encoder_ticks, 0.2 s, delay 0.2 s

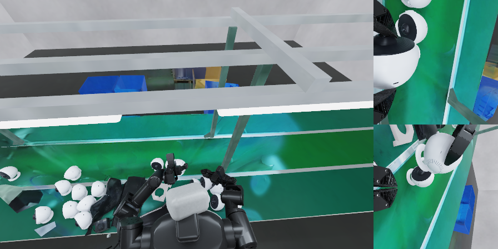R joints 12 -4 -8 -137 20 47 67, 423 -142 219, 61 65 -45, 72 -70 -3, 0. L joints -31 27 -37 -123 106 38 83, 473 24 259, 66 -23 -72, -7 -97 24, 87. Camera -58 3 1319, 66 -5 -75, -8 -100 -1
2180,1999,1956,485,2270,2580,2816,0,1699,2356,1631,644,3251,2485,2998,87

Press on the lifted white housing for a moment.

2174,2043,2115,451,2293,2562,2766,0,1699,2356,1631,644,3251,2485,2998,46
